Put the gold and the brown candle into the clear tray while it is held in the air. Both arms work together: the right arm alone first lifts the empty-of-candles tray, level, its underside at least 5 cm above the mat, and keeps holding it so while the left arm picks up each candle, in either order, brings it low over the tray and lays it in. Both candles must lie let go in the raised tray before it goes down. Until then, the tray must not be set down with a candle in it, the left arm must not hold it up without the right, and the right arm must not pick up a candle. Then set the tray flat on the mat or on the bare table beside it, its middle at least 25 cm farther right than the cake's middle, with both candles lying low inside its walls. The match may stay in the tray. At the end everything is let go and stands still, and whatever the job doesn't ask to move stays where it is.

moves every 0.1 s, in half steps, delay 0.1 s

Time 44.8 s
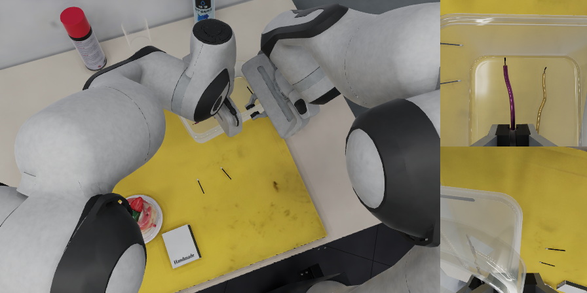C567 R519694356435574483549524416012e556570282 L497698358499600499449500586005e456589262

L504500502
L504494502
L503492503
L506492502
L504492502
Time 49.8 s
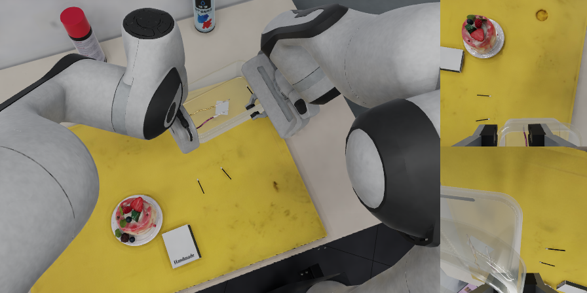C567 R519694356435574483549524416012e556570282 L473670335498600498449501586026e451567232

R499562502 L467506460506502496500
R498572504 L485502479506500496500
R499574508 L497502492506500496500
R496572509 L499504497504500495500
R495564513 L500504500504500495500
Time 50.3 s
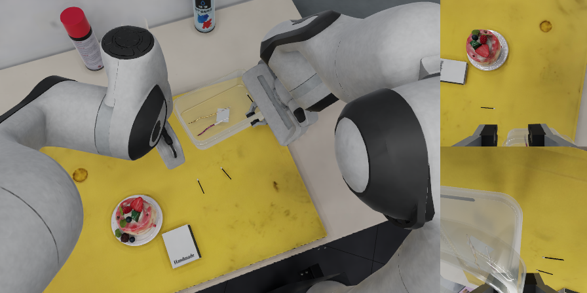C567 R520703354435574482549523416012e554573287 L468670329498600498449501586026e451564225

R491554516 L500504500504500495500
R492546518 L500504500504500495500
R492538518 L500504500504500495500
R493536517 L500504500504500495500
R494536515 L500504500504500495500
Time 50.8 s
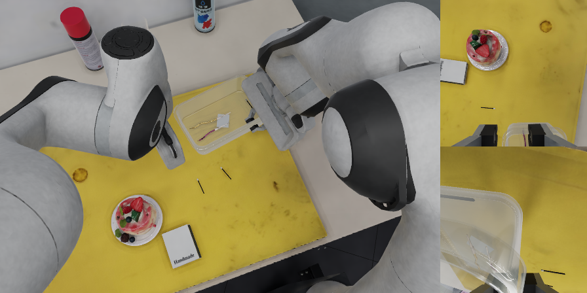C567 R520708354435574482549522416012e553576291 L468670329498600498449501586026e451564225

R494538515 L498504499
R494536515 L497502501
R494532515 L496500500
R494526515
R495522513
